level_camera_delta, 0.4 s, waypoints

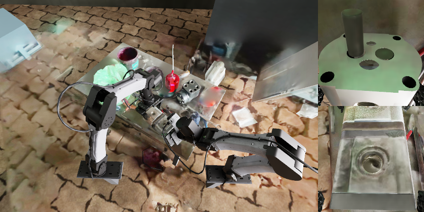R 63 798 360, -52 68 51, 70 0 72, 94. L -31 802 458, 17 97 -19, 70 1 71, 94. Camera 876, 1 85 53, 100 -1 0

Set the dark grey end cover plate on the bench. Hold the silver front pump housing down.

R500499502500501501500 L499496500501500500500
